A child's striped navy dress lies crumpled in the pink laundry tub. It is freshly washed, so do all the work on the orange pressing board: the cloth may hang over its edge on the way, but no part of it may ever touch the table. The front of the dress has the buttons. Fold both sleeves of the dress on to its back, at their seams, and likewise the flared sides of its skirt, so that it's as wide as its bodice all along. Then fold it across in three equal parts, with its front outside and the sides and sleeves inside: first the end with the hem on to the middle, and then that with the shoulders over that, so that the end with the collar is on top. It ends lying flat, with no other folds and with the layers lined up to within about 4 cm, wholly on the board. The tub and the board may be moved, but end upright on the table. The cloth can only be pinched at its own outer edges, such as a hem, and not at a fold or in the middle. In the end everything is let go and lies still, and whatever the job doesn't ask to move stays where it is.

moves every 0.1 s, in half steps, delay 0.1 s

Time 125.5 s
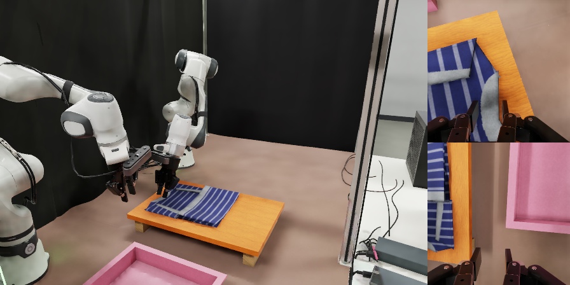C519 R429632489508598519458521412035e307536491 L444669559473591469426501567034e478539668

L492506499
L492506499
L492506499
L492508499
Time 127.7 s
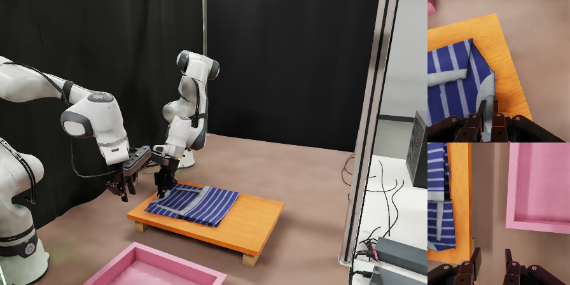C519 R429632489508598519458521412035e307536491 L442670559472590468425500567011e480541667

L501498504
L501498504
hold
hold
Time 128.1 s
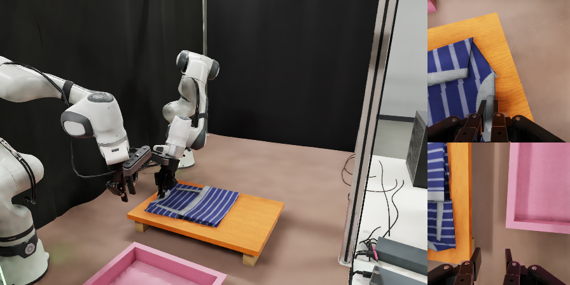C519 R429632489508598519458521412035e307536491 L443670559472591469425500567011e480540667

hold
hold
L509462497496498512490
L519422493493496521490
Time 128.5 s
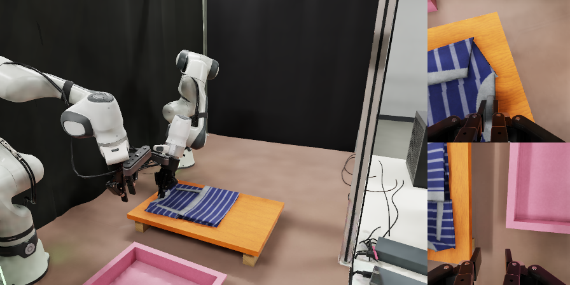C519 R429632489508598519458521412035e307536491 L443669559472591469425500566011e481540668

L534388487492494529490
L551376484489494533490
L564378475489492535490
L568380464488492539490
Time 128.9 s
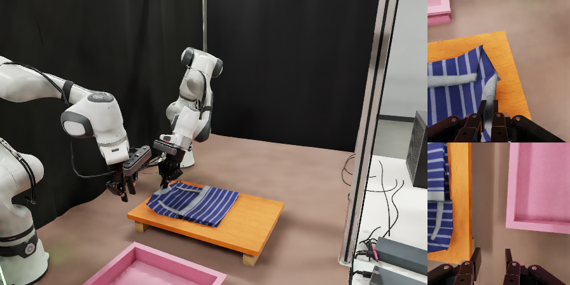C519 R429632489508598519458521412035e307536491 L448656558465587466422493562011e486538677

L577386449490490541490
L586390438489488543490
L589406435490486539490
L587420434490486537490
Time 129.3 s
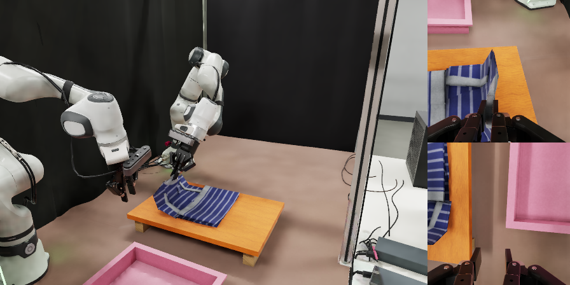C519 R429632489508598519458521412035e307536491 L460644554455582463419481556011e495540684

L578434439491488533490
L582452440495486530490
L590464439498486528490
L588474441498484526490
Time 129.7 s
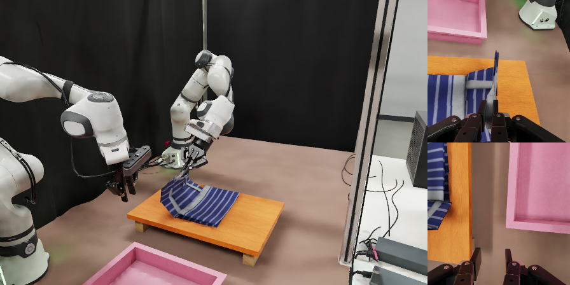C519 R429632489508598519458521412035e307536491 L471637548448576460419471551011e502545685

L589486437500484526490
L589496437502482525490
L586502438504482525490
L586516438507482523490
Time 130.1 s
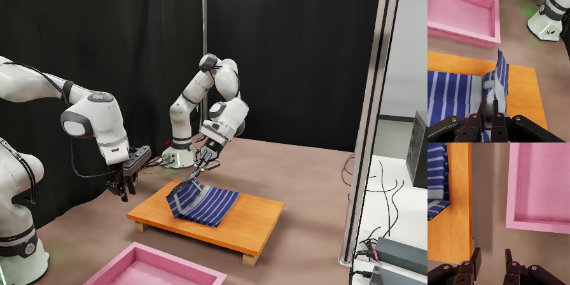C519 R429632489508598519458521412035e307536491 L483637543445573459418463543011e507550682

L586528438509482522490
L582534442509484520490
L577548445509484518490
L577562447512484516490
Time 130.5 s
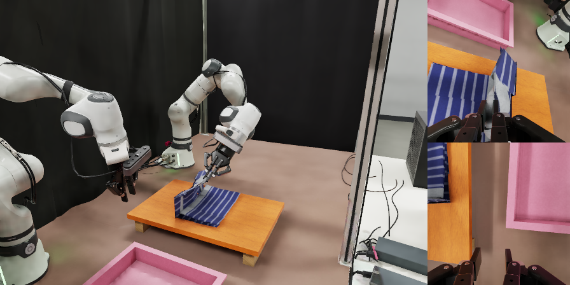C519 R429632489508598519458521412035e307536491 L493640537443571459418454534011e510556676

L572568452512486512490
L567582456515486510490
L561592459515488508490
L556594464515488506490
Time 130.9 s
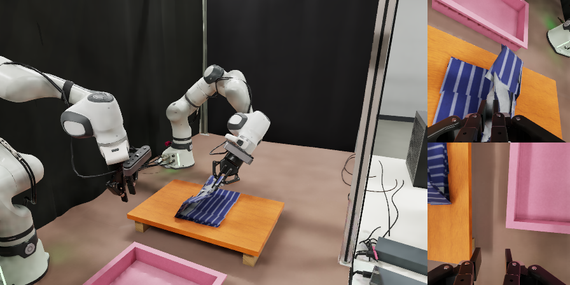C519 R429632489508598519458521412035e307536491 L501648532443572462418448525011e512563669

L543574470511492506523
L532552479505494505523
L524532486501496504523
L522524491499496504514
